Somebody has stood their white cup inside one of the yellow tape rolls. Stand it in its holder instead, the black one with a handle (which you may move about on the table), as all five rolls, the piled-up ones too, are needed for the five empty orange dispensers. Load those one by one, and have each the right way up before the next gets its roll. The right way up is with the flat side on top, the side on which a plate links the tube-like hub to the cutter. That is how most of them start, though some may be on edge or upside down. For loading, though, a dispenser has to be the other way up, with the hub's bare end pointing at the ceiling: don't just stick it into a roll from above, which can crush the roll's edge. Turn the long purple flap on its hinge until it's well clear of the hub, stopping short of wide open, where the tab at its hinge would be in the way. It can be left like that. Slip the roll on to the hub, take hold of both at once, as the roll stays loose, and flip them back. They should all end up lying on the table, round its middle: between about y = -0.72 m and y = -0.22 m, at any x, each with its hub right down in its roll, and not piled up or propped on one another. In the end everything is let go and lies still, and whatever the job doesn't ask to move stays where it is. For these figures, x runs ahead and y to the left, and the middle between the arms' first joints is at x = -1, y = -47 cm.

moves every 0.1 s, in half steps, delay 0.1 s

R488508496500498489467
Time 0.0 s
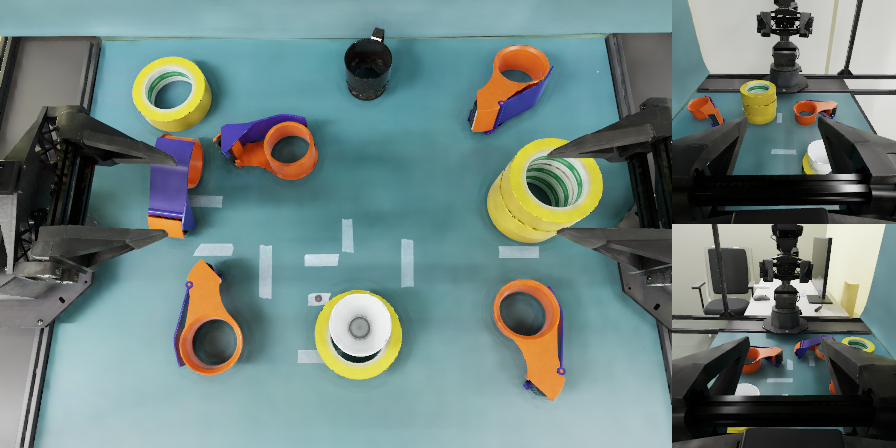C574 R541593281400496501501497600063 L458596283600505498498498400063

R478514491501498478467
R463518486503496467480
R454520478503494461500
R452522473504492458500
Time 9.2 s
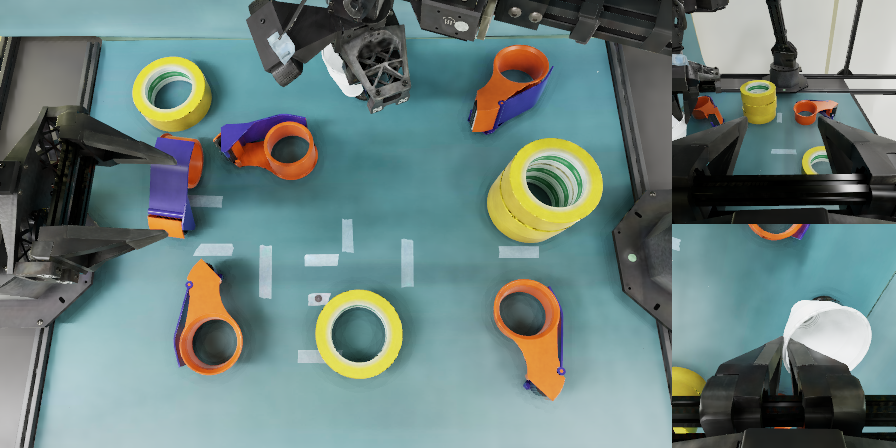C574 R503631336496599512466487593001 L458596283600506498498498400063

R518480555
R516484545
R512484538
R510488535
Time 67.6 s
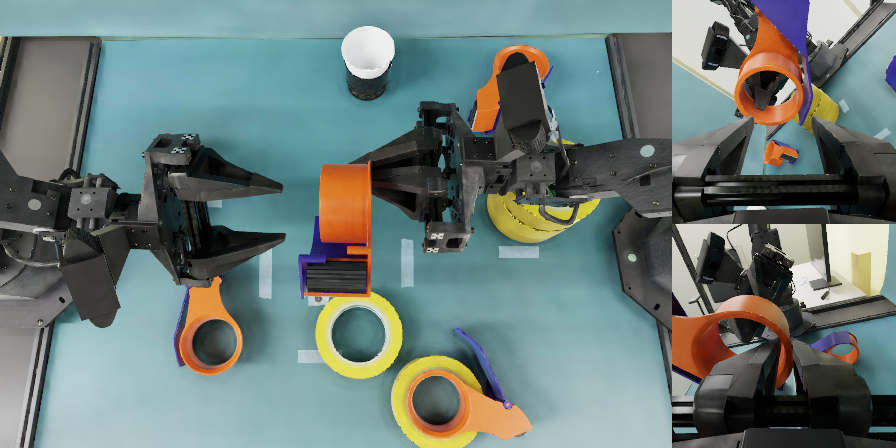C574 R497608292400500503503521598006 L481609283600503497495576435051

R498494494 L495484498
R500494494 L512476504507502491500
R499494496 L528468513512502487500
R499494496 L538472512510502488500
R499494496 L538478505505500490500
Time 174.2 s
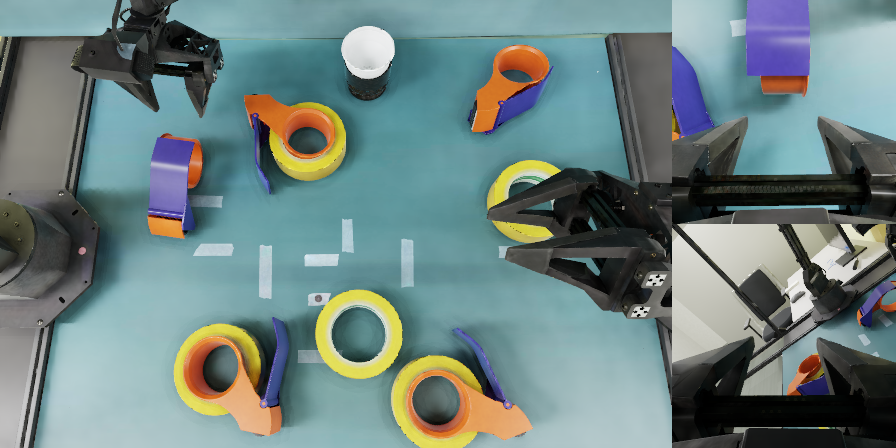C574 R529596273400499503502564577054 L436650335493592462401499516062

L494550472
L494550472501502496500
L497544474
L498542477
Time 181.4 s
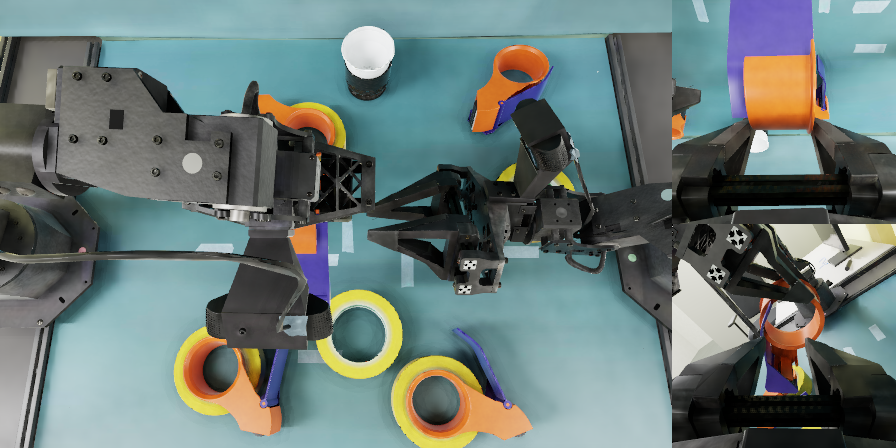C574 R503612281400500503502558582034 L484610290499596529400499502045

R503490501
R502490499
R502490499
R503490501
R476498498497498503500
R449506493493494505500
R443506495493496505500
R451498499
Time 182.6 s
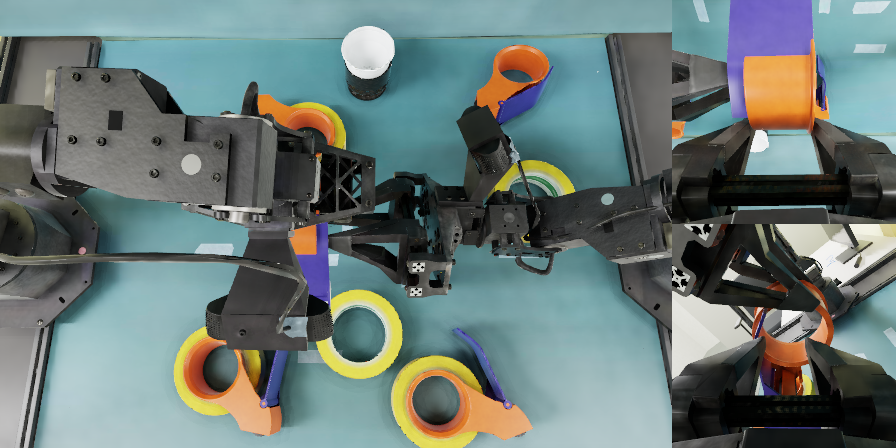C574 R491614280400499500499560580034 L484610290499596529400499502045

R498482488501500502528
R501478480501500502528
R500474470501498502517
R500464466
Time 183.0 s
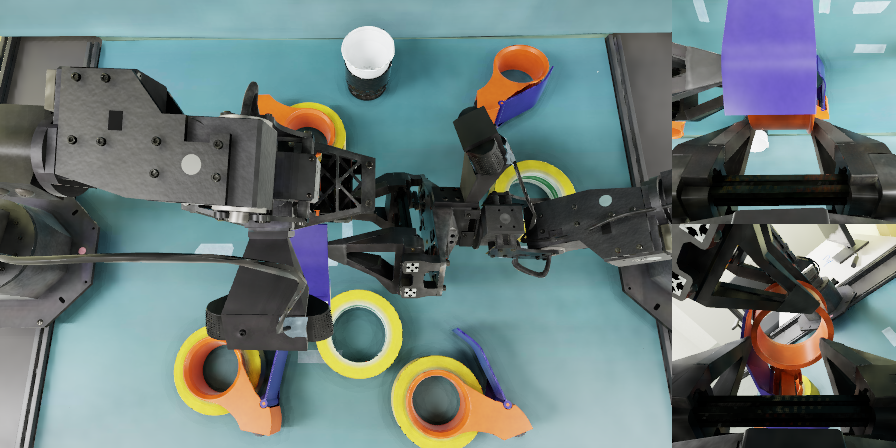C574 R491614279400500501501561579060 L484610290499596529400499502045

R490466474
R484474478
R486480486
R487488488
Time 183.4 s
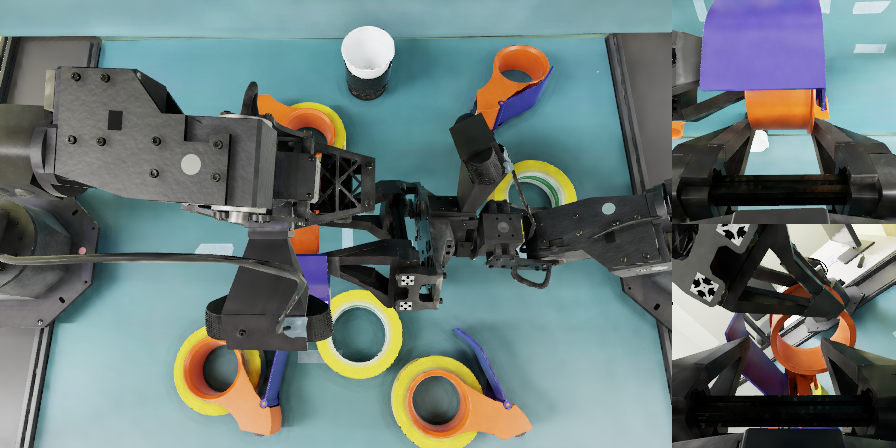C574 R489611276400499501500561579062 L484610290499596529400499502045

R486490490
R483490489
R488490490
R488488491
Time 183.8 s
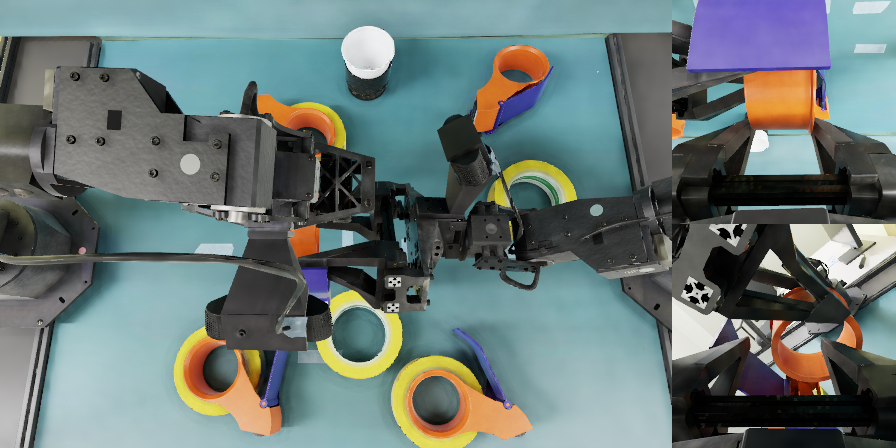C574 R486611276400499501500561579062 L484610290500596529400499502045

R488488491
R491488493
R497486492
R500488494
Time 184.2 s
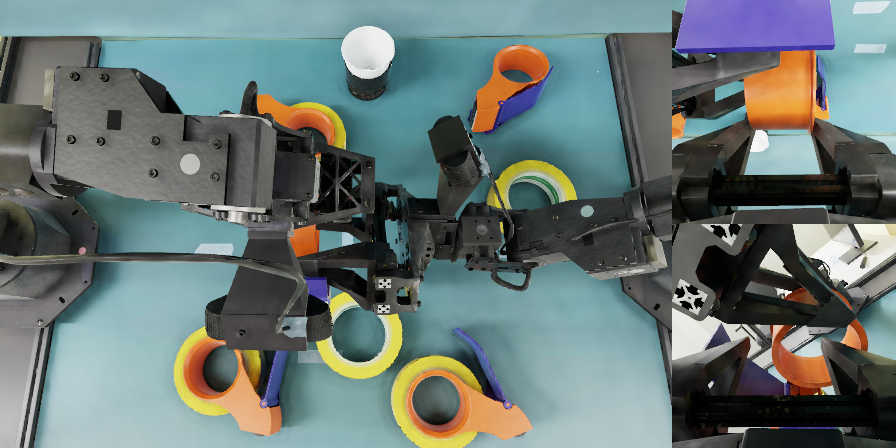C574 R484611276400499501500561579062 L484610290500596529400499502045

R500486494
R500486494
R502488493
R502488493
R502488493
R502488493
R502488493
R502490493
R502490493
R502488493
R502488493
R502490493
R501490496
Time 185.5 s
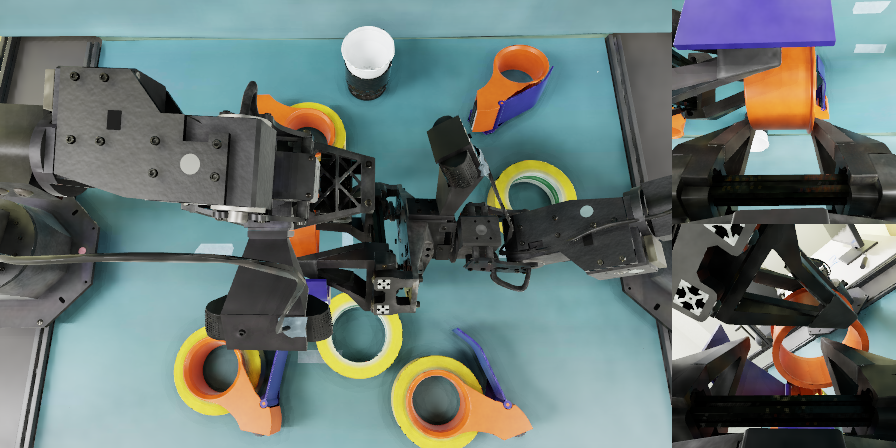C574 R484611275400499501500561579062 L484610290500596529400499502045

R501490496
R501490497
R501490497
R501490497501500502460
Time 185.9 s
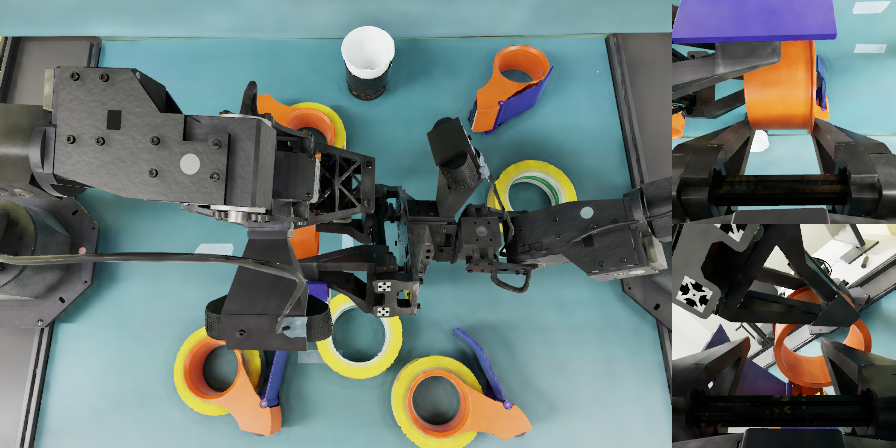C574 R484611275400499501500561579062 L484610290500596529400499502045

R502490499501500502460
R501490497501500502460
R501490497501500502471
R500490500501500502484
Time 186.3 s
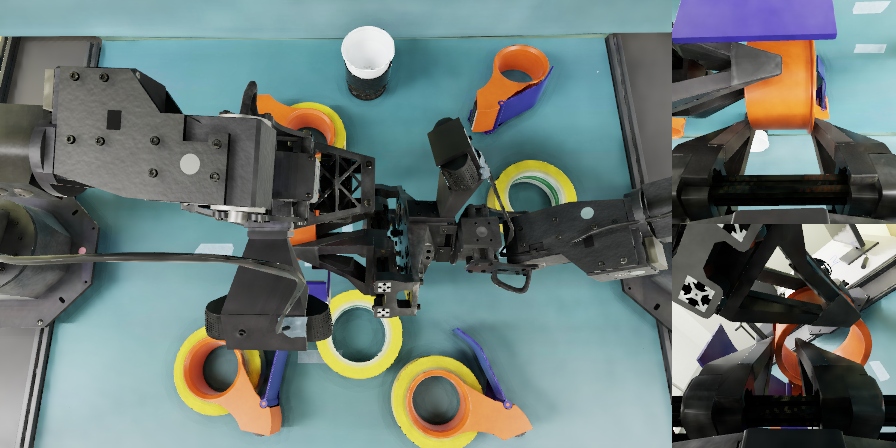C574 R484610274400499500499560580007 L484610290500596529400499502045

R501496504500500500494
R501496504498500501494
R501496504498500501494
R501496504 L500500500500500500516
R500496506 L501500502502500499516
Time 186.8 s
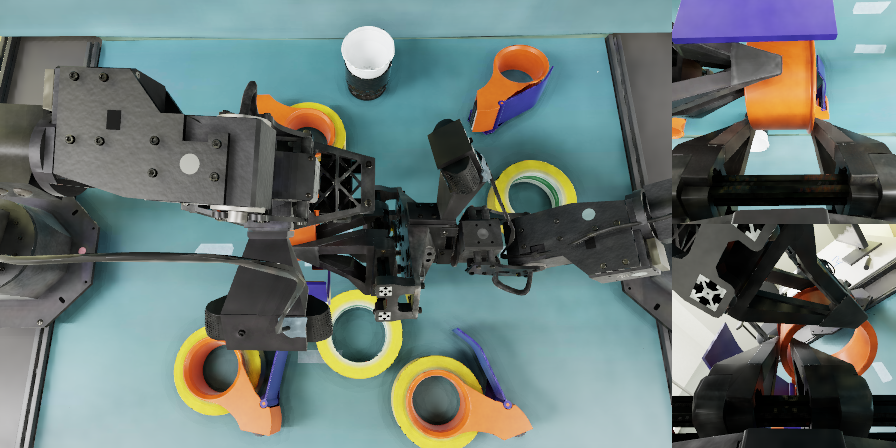C574 R484610274400499500499560580007 L484610289500596529400499502046

R500496506 L501500502500500500514
R500496506
R501496508
R501496508
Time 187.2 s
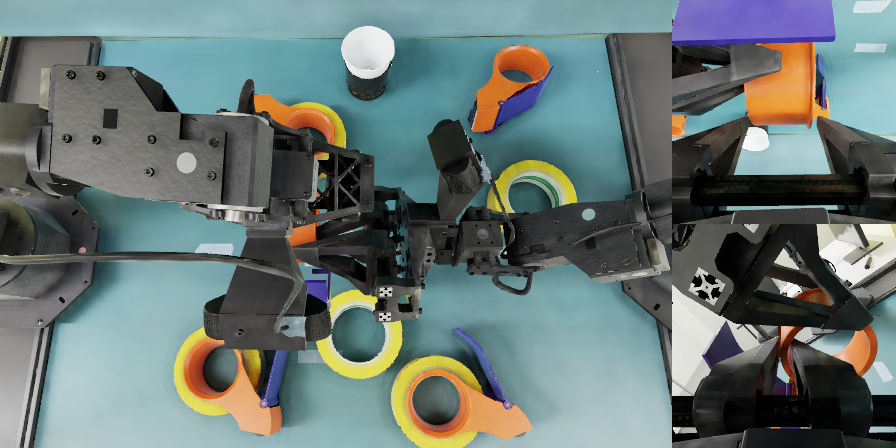C574 R484610274400499499499560580006 L484610290500596529400499502060

R501496508
R501496508 L501492496
R501496508 L502480493
R501496508 L491460486
R501496508 L482446479
R509496507 L460446478500500500490
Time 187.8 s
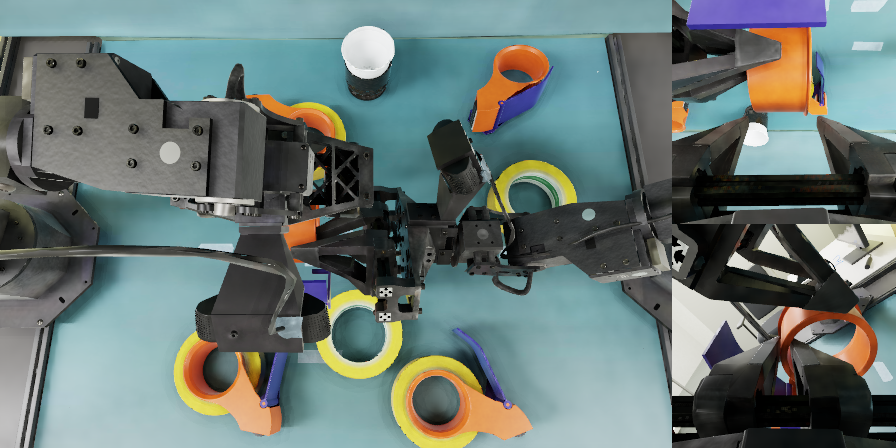C574 R484610274400499499499560580006 L483605289500596529400500501060

R517496507 L444448480501498496490
R521498505 L443460484500496494494
R538504505506500487494 L450484491497488486500
R554510502511498473494 L457504492492480477500
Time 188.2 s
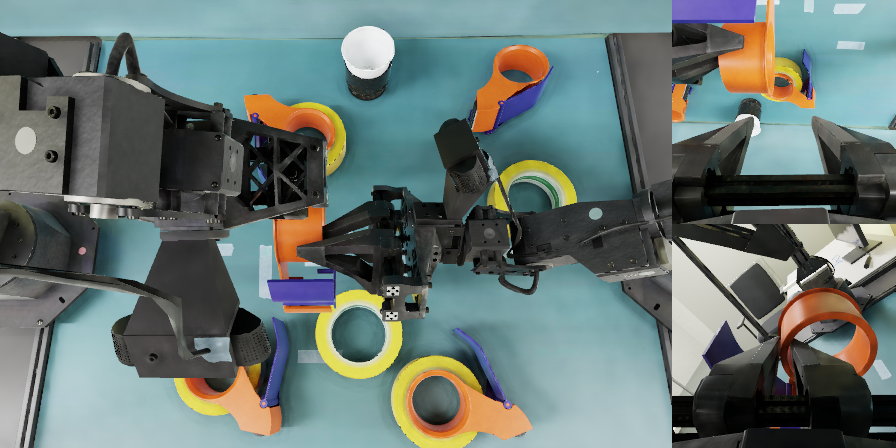C574 R487610274400500499499560580006 L475595285504596528400504499051

R558520500517496464494 L478516493489474470500
R552530498517494460494 L497522491487474471500
R548542498519492457494 L509526490485474471500
R546546498516492456494 L510528492483474472500
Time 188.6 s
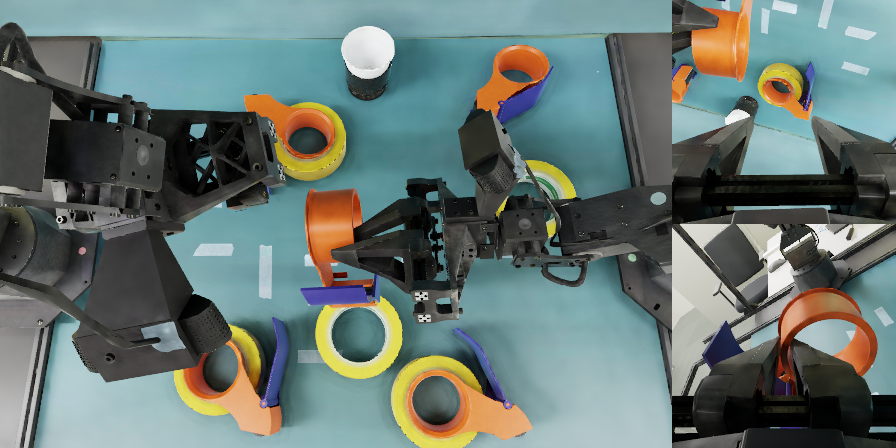C574 R495613274402521497508551586006 L472595284518596523404522482051

R545552501516490456494 L510526492482474473500
R541552502516490456494 L510526492480474473500
R540552505516492456494 L509524495480472473500
R537548508517492458494 L508524497478472474500
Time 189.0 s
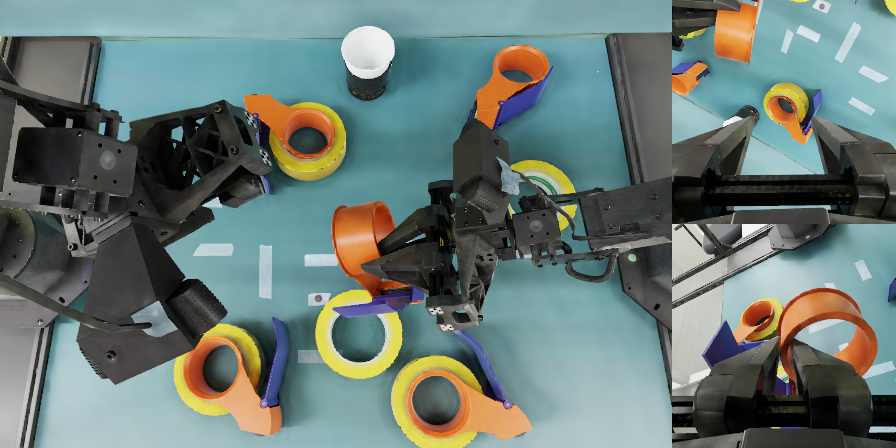C574 R503623272412547494514538591006 L473597282533593516414537464051

R532542507515492459494 L507522495477472477500
R532542506513490459494 L507524495477472477500
R531544508510490458494 L507524495475472477500
R531548508510490458494 L506522494475472477500
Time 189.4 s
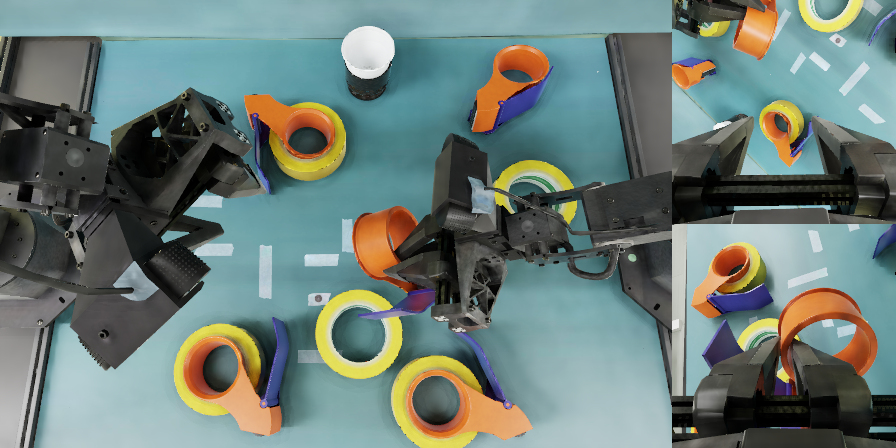C574 R509631273427568495516525596006 L474598280547588509429544445051

R532550507510492456494 L505522496473472478500
R533550509510492456494 L503520497473474478500
R531546510509490454494 L503520497471474479500
R531546510509490454494 L503520497469474479500
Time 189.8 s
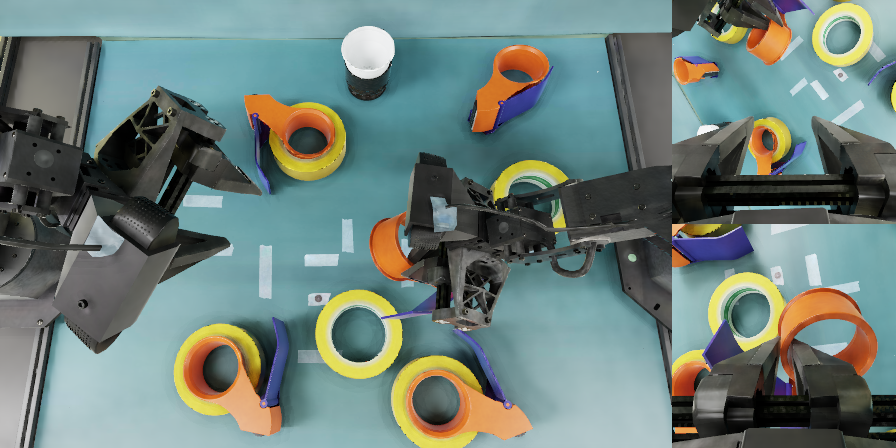C574 R516640273450587495514513598006 L474598278561579503448542425051

R529544511509490454494 L503520497469476479500
R529544511509490454494 L501520497470476481500
R529544511507490455494 L499520498468476482500
R530544513506490453494 L499520498468476482500
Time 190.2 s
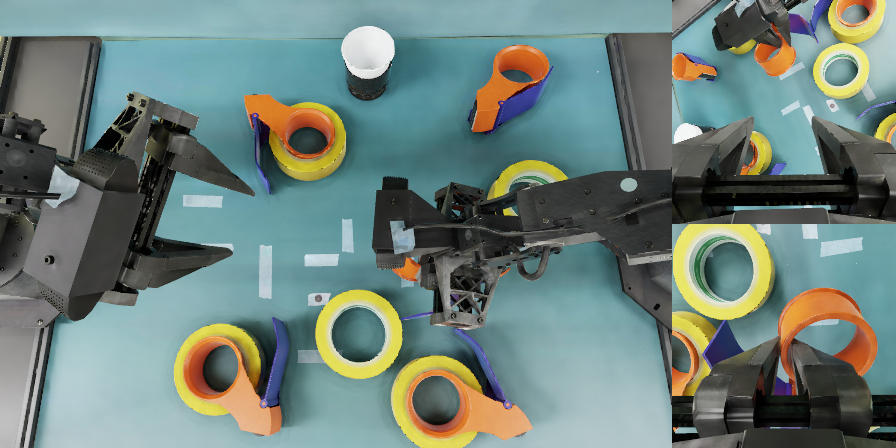C574 R521648274476597498509504599006 L473598277571570498466532412051

R527556511504490458494 L498518501466476483500
R523570511503492463494 L497516499466478483500
R516568509502496476494 L498518501466480483500
R508558505502500487494 L496518501466480483500
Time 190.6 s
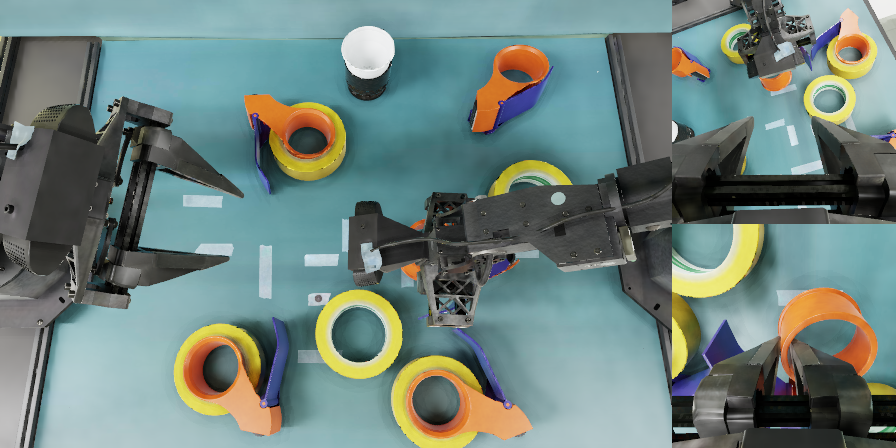C574 R525657275496600499504501600006 L472598276580560494480518404051

R504540505 L495518504464480483500
R506530504 L495520504465480485500
R508518504499502498518 L493516505464480483500
R511514502499502496518 L491518505465482485500
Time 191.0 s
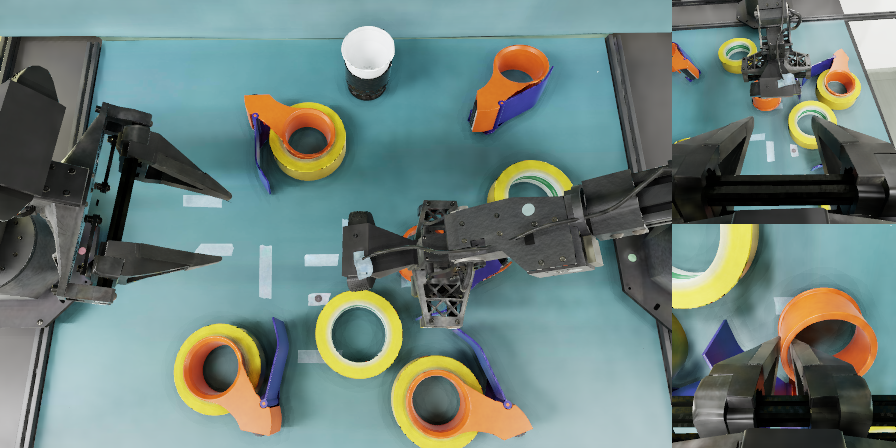C574 R524663276498600500503500600008 L470597276588548492493496400051

R512510504501502496513 L491518505465484485500
R512510504 L490520508465484485500
R512508504 L489520510465484485500
R512508504 L489520510465486485500
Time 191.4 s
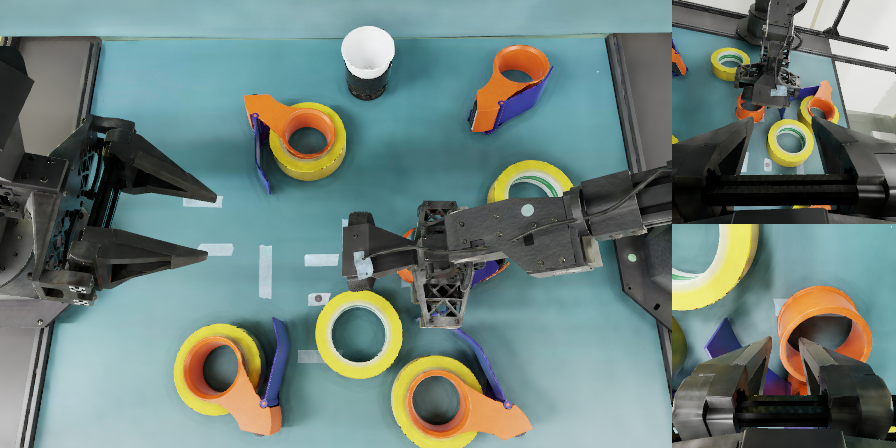C574 R524663276497600500503500600023 L467595277594532491501471404051

R512508504 L487520511465486485500
R511508502 L485520512462486484500
R511508502 L483520512462488484500
R512508504 L483520512463488486500
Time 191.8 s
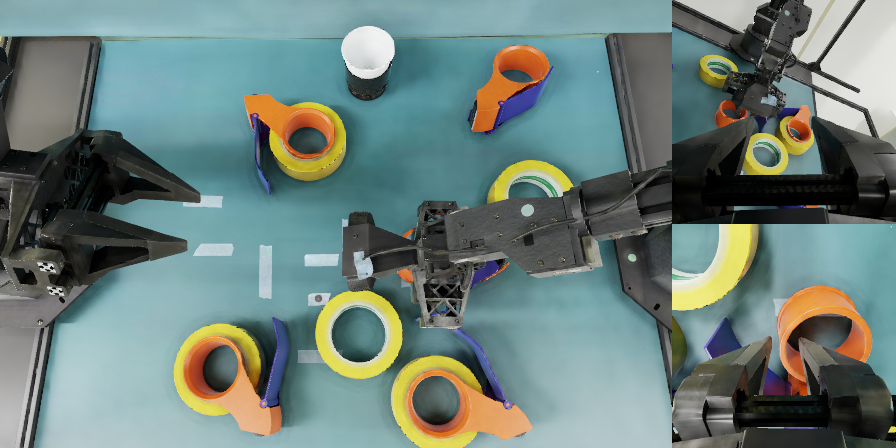C574 R524663276497600500503500600023 L464594278598519492502451413051

R512508504 L482518515463490486500
R512508504 L480518516462490484500
R512508504 L484512514470492487500
R512508504 L488510513480494492500
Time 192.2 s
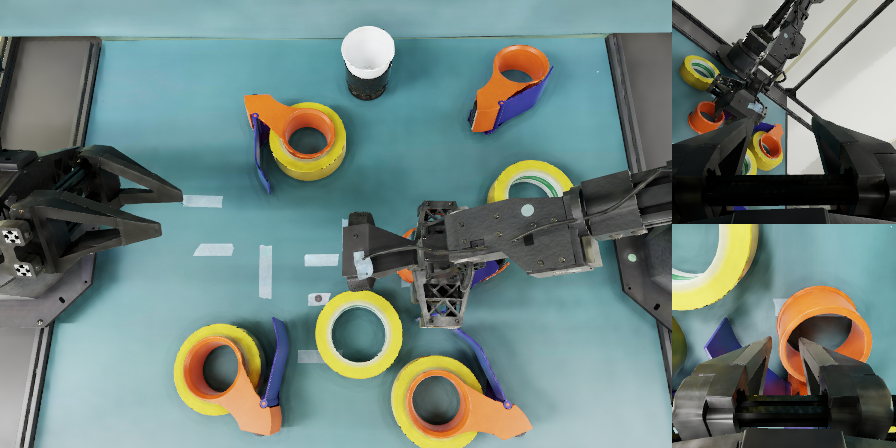C574 R524663276497600500503500600023 L459593280600505494499430428051

R511508502 L491510512486496497500
R507506502 L495510510489496498500
R504504501 L501516508494496500500
R503502501 L504514505
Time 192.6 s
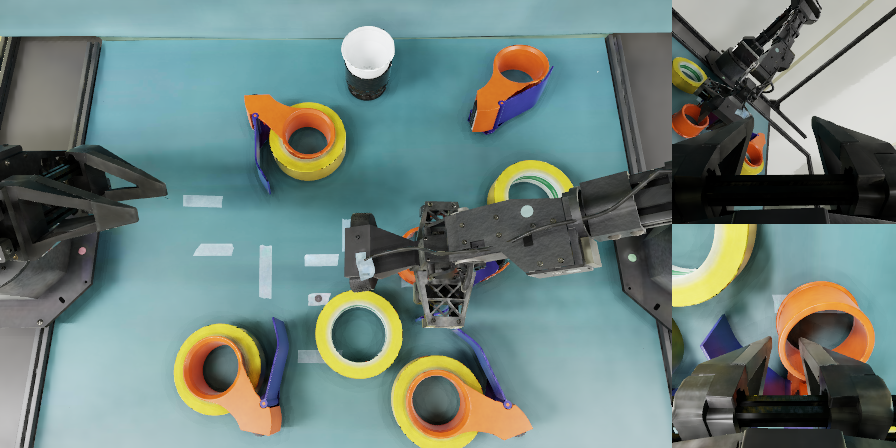C574 R525664276499600500503500600023 L456590281600498496496423437051

L508512504
L509510501503500508500
L509508501503500508500
L509506501
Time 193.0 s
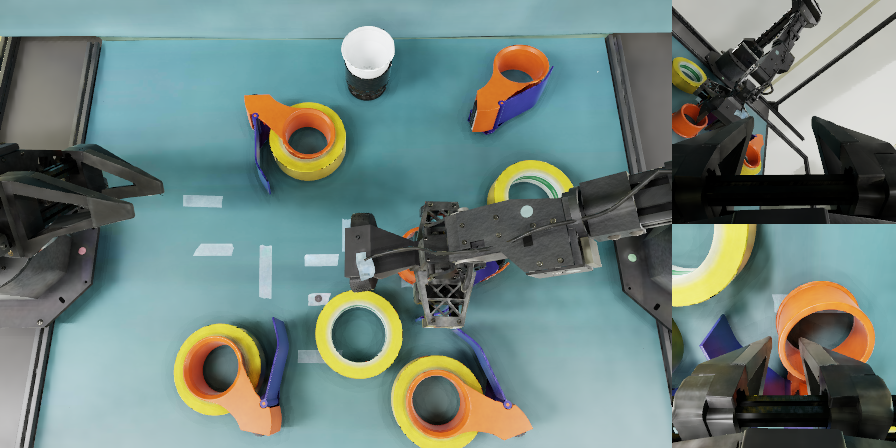C574 R526664276499600500503500600023 L456590281600498497496422438051

L511508502
L512510504
L511512502
L512512504
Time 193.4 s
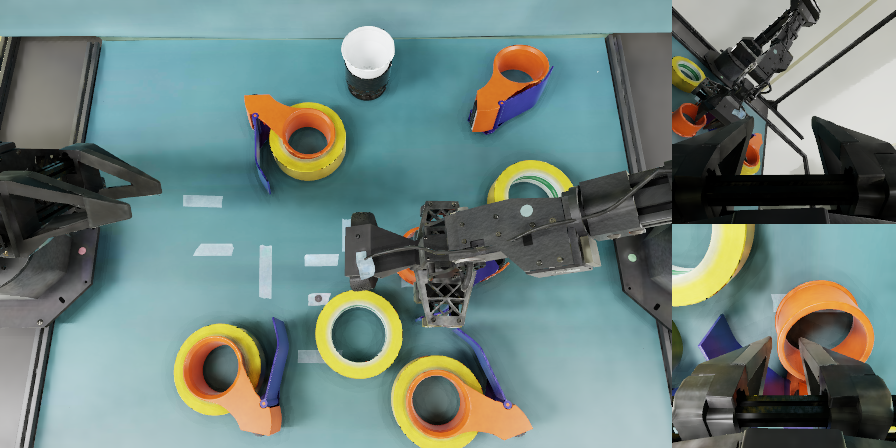C574 R526664276499600500504500600023 L456589281600498496496422438051

L512512504
L511512502
L511514502
L511514502
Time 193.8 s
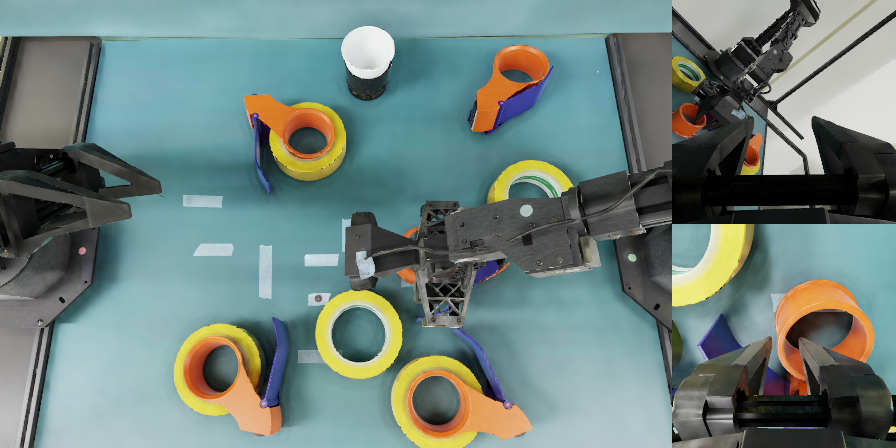C574 R526664276499600500504500600023 L456589281600498496496421438051

L511514502504498505500
L511514502506498504500
L511514502
L511514502
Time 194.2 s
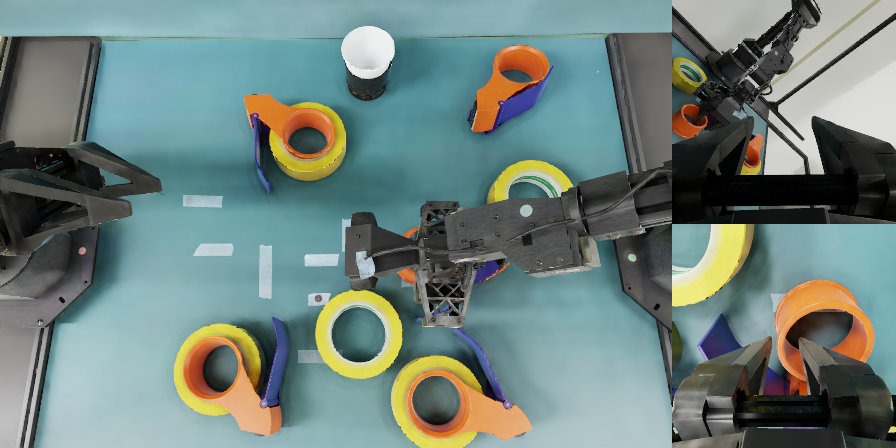C574 R526664276500600500504500600023 L456589282600498497497422438051

L511514500
L511516500
R500482500 L511516500
R498466501 L510514498
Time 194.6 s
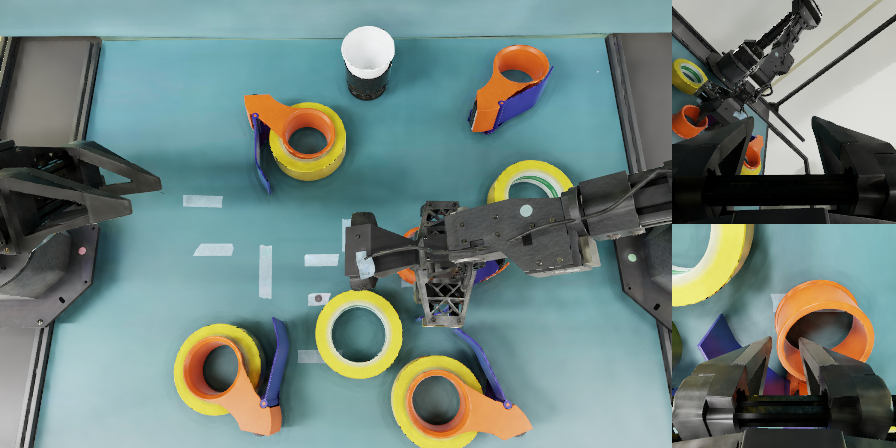C574 R526664276500600500504500600023 L456589282600498497497422438051

R484438497498502501500 L510514498
R465412491499504504500 L510514498
R444418486499508504521 L510514498
R429432481499510504521 L510514498
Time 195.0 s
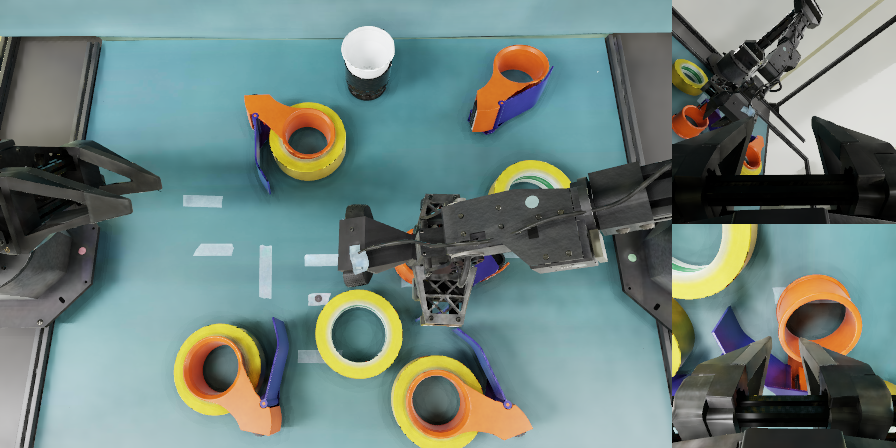C574 R523654276501600500507500600032 L456589282600498498497422438051

R430452478499508504512 L510514498
R431474474499506504500 L510514498
R433488473501506502500 L510512498
R439492473501506502500 L510512498
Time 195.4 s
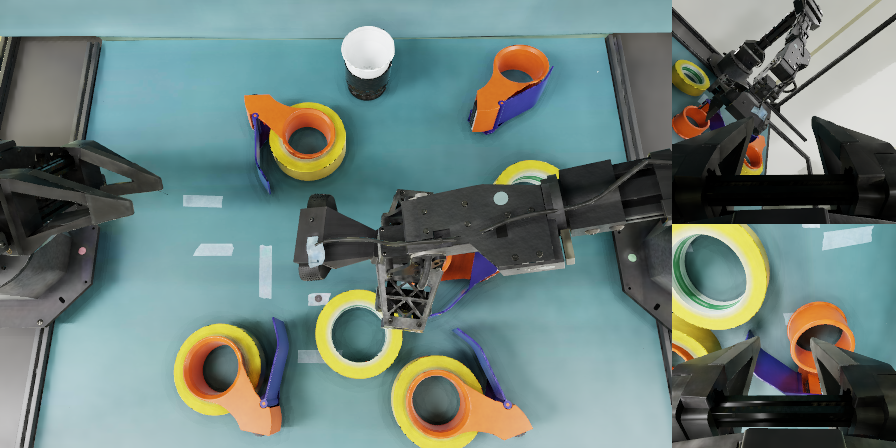C574 R513649274501600500514500599044 L456589282600498498497423437051

R454492478 L508512499
R463498481499502504500 L508512499
R469506484 L508512499
R473506484 L508512499
